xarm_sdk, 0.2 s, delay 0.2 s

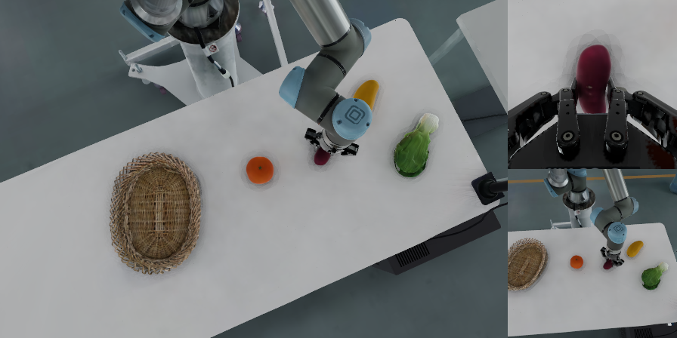R 409 386 22, 0 0 -100, -29 -96 0, 39. Camera 633 205 1073, -15 -1 -99, -6 100 0
arm.set_servo_cartesian([408.9, 385.9, 21.8, -179.8, 0.1, -16.9])
arm.set_gripper_position(376)

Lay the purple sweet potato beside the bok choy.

arm.set_servo_cartesian([410.0, 388.0, 38.1, -179.8, 0.1, -16.9])
arm.set_gripper_position(0)
